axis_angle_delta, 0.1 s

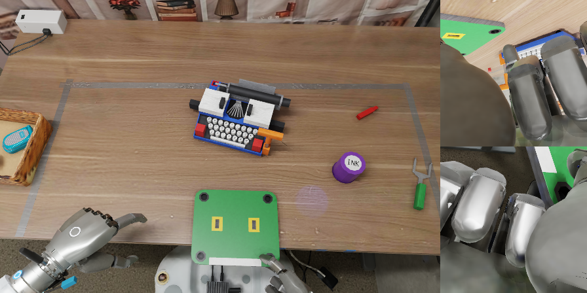R 263 -77 7, 57 82 -4, 9 0 100, 31, tips -63 -143 231, -59 -183 231, -30 -138 134, -6 -138 134, 8 -149 123. L 299 208 74, 16 -39 -91, 95 -17 25, 68, tips -75 126 222, -75 209 223, -35 150 122, -17 156 123, 5 158 114. Camera 182 13 778, 44 1 -90, 1 -100 -1

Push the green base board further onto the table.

right position: -1.1 -3.2 0.1; rotation: -0.94 0.30 0.17 0.2; gripper: 3.4; thumb: 0.0 0.0 0.0; index: 0.0 0.0 0.0
left position: 0.0 0.0 0.0; rotation: 0.90 -0.09 0.43 0.1; gripper: 7.0; thumb: 0.0 0.0 0.0; index: 0.0 0.0 0.0
